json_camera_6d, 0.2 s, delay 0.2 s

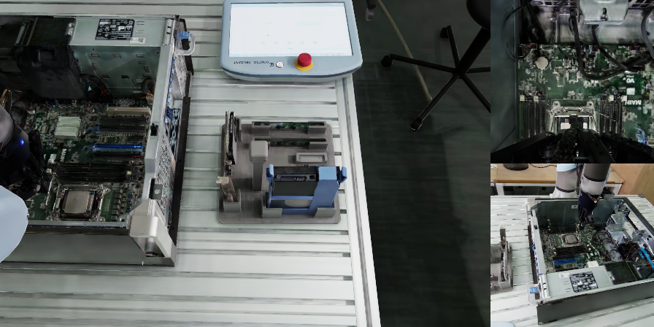R -335 37 697, 0 46 89, 2 -89 46, 0. Camera 734, -1 -46 -89
{"arm": {"position": [-0.335, 0.037, 0.697], "rotation": [-1.000, -0.020, 0.011, 0.023, -0.890, 0.455], "gripper": 0.000}}

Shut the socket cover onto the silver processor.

{"arm": {"position": [-0.312, 0.041, 0.703], "rotation": [-1.000, -0.020, 0.011, 0.023, -0.889, 0.457], "gripper": 0.000}}
